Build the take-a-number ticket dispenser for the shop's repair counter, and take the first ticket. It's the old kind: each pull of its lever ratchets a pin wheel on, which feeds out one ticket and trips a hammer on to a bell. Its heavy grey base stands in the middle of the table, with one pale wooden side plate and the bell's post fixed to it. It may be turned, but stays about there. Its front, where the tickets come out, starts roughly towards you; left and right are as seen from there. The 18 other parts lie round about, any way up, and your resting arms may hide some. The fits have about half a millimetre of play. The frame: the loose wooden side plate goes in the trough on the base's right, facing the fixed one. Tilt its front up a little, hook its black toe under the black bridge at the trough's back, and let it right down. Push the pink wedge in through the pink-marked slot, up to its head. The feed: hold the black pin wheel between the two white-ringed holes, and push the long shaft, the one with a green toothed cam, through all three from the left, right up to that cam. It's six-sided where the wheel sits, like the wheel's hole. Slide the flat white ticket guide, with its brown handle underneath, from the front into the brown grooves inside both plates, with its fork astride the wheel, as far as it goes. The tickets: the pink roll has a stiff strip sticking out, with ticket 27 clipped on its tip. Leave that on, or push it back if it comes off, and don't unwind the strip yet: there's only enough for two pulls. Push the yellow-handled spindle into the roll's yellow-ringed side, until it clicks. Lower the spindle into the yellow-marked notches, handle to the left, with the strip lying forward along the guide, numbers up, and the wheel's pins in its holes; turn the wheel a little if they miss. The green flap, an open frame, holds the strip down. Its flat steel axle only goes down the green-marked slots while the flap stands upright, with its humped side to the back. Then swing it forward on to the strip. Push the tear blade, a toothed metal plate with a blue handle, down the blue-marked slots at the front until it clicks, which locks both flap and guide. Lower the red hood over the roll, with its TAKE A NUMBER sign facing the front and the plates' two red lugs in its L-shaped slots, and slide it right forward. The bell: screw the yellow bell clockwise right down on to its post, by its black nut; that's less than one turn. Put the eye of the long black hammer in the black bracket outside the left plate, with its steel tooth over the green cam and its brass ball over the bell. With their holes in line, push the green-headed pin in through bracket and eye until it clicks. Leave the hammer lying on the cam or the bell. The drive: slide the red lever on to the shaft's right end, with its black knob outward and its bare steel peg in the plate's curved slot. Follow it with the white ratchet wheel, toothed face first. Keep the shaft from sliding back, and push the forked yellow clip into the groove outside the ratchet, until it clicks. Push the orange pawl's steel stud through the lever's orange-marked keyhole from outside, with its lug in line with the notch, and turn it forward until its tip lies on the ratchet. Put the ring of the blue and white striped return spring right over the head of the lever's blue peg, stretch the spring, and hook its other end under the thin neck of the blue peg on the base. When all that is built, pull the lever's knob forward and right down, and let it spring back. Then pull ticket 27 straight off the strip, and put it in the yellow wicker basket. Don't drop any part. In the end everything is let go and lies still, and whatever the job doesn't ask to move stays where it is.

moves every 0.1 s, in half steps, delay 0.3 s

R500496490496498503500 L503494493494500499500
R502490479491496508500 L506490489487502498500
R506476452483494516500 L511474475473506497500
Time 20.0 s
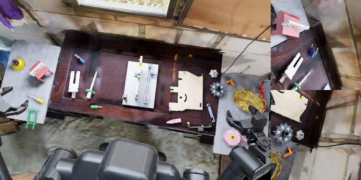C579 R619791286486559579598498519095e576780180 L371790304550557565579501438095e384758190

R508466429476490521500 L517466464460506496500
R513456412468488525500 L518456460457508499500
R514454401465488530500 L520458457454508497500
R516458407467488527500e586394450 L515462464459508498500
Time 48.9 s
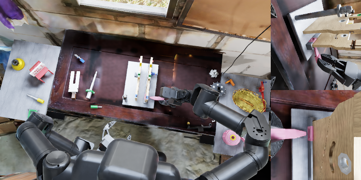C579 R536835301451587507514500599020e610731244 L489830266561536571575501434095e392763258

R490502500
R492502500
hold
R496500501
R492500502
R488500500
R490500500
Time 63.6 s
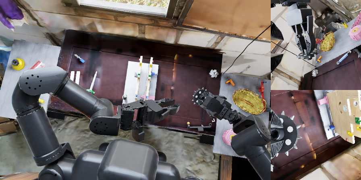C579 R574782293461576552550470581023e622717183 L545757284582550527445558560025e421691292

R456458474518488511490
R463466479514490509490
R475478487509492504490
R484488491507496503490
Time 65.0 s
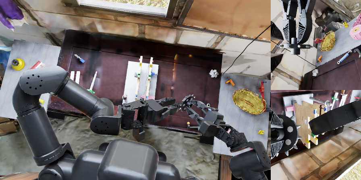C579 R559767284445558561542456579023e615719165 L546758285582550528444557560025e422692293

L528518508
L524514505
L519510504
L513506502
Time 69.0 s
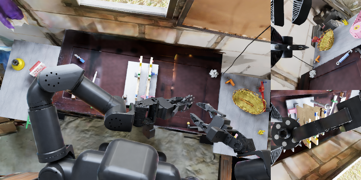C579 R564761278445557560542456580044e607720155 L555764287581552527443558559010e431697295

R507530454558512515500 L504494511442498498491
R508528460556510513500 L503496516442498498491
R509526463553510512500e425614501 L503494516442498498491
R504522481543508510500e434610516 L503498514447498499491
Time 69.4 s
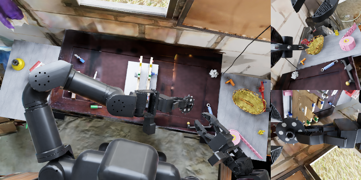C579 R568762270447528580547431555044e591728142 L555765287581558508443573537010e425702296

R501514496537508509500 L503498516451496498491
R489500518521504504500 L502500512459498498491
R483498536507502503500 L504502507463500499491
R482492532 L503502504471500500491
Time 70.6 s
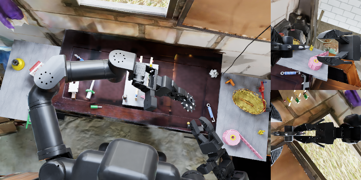C579 R566766269452489587556419520044e575754145 L556765291582549471444580479010e425716296

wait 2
R500500500500500500481
R500500500500500500481
R500500500500500500485
R500500500500500500494
hold
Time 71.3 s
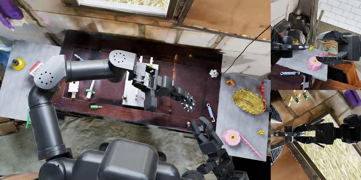C579 R565766269452489587556419520036e576754145 L556764291582549471444580479010e425716297

hold
hold
hold
R494498511
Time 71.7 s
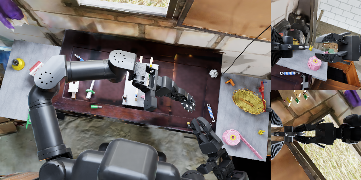C579 R565766269452489587556419520026e576754145 L556764290582549470444580479010e425716297

R490496520
R483496528
R482496532
R482494530
R481494528
R485496526
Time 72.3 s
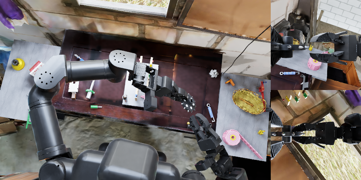C579 R563765274453489587556420520026e576757147 L556764290582549470444580479010e425716297

R486496521
R489498517
R491498514
R494500509
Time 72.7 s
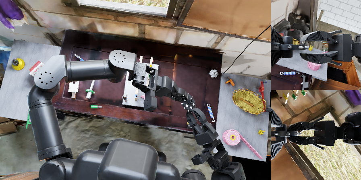C579 R560764279452489587556419520026e576759149 L556764290582549470444580479010e425716297

R497500505
hold
hold
hold
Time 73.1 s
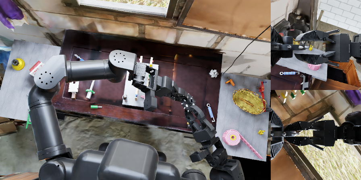C579 R559764281452489587556419520026e576761151 L556764290582549470444580479010e425716297

hold
R500500502500500500475
R500500502500500500475
R500500500500500500483
R500500500500500500491
R500500500500500500491
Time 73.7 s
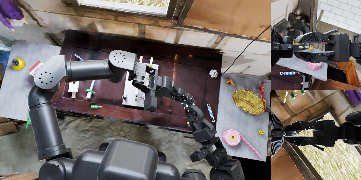C579 R559764282452489587556419520014e577761151 L556764290582549470444580479010e425716297

R500500500500500500491
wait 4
L500500500500500500522
L500500500500500500522
L500502500500500500519
L500502500500500500508
hold
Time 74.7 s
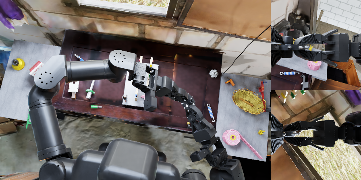C579 R559764282452489587556419520010e577761151 L556764290582549470444580479018e425716297

hold
hold
hold
hold
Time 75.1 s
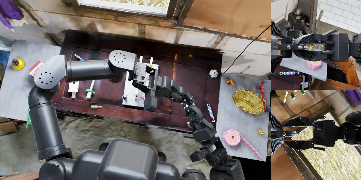C579 R559764282452489587556419520010e577761151 L556764290582549470444580479031e424716296

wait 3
L491494504
L481488508
L470482512
L466478515
R503486504501500504491 L453472518
R508472509504500507491 L441466522500498498500
R516438517507502515491 L416488529489482494500
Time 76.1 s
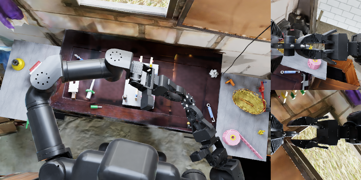C579 R559764282452489587556419520010e577761151 L551762292582549470444580479031e419715295

R526412527510502520491 L396514531478470490500
R533390534513502526491 L383546528471466490500
R541384541515502532491 L383558526469466490500
R544384546513502534491 L385570526469466490500
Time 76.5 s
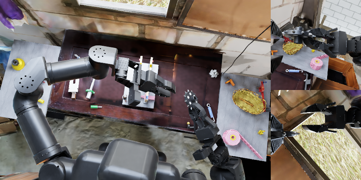C579 R561756284454482587563424517010e579762153 L538759297586545474449581471031e408715291

R547388550510502537491 L389574525471466490500
R548392555508502541491e516534560 L392584522472466492500
R551396561506502542491e515538572 L393588526474468491500
R552404573501502547491 L397594525474470491500
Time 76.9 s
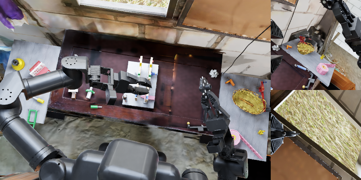C579 R571733293463465586580441510010e584765160 L515770303594533488466576444031e388722278

R549410582498502549491 L397598527474468493500
R538430596490502551491 L405598526476470493500
R532444608484500552491 L413594522478474494500
R512470616478498551491 L426586517481478496500
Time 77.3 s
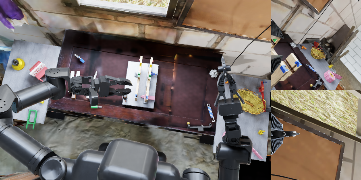C579 R583714308479454587595471507010e589771175 L495786308597525504486566426031e379729268

R498490621471498549491e500510649 L440576514485482497500
R471520616462496543491e485504646 L455562509489488496500
R453530608459496539491 L465552507491490498500
R433550591457496531491 L476536505494492499500
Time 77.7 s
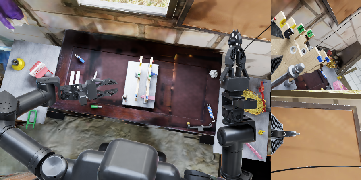C579 R589707330497464593599511507010e594773199 L479803313596521518503555417031e379735265

R422560577456494525491 L484522503496496501500
R412572557455492519491 L495508503
R407574544454492514491 L498504502
R403580524455492509491
